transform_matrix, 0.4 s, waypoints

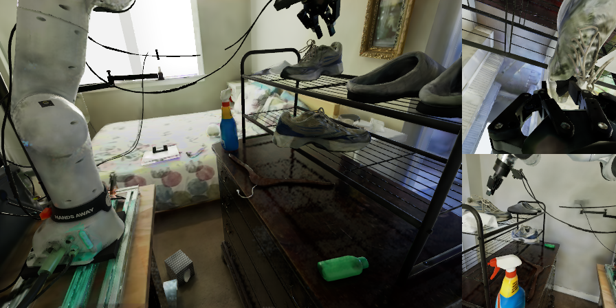R 778 178 459, 52 9 -85, -36 92 -13, 40. Camera 266 -548 440, 20 88 -43, 97 -25 -6
matrix: -0.772 -0.359 0.525 0.778 -0.371 0.925 0.087 0.178 -0.517 -0.127 -0.847 0.459; gripper: 0.040

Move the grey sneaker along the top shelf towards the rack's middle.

matrix: -0.758 -0.346 0.553 0.793 -0.377 0.924 0.060 0.190 -0.532 -0.163 -0.831 0.459
